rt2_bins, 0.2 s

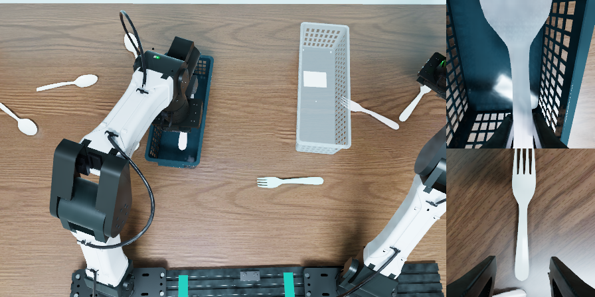R 453 -483 90, 18 -16 -97, -65 -76 0, 39. L 343 117 103, -3 -7 -100, -11 -99 8, 14. Camera 14 26 909, 33 0 -95, 0 -100 0

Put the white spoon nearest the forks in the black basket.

0 130 127 105 125 126 129 147 131 127 109 129 127 128 255
